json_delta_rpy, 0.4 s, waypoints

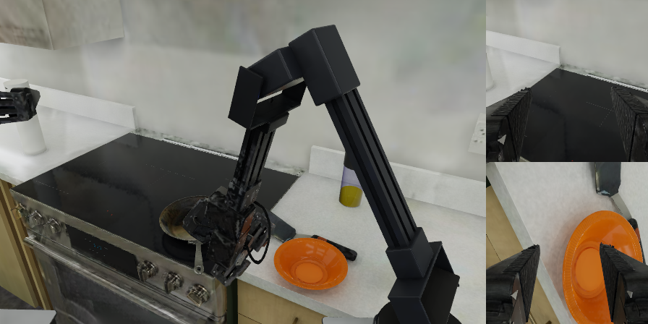R 316 -101 106, 75 -20 -64, 41 -62 67, 49. L 306 315 452, 100 6 -4, 6 -100 0, 66. Camera -290 -94 639, 89 3 -46, 3 -100 0

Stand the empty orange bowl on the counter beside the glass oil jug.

{"right": {"position": {"x": -47.7, "y": -66.4, "z": -29.7}, "rotation": {"roll": -20.4, "pitch": 5.4, "yaw": 3.3}, "grip": 0.76}, "left": {"rotation": {"roll": -0.1, "pitch": 0.0, "yaw": 0.1}}}
